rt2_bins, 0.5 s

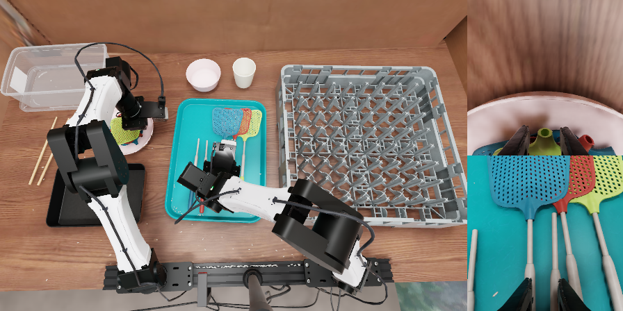R 326 58 41, 73 -13 -67, -20 -98 -2, 16. L 455 326 33, 2 0 -100, -99 -13 -2, 23. Camera 70 35 793, 33 0 -94, -2 -100 -1

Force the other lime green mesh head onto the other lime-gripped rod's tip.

0 128 127 112 126 129 129 215 129 129 127 128 127 126 255
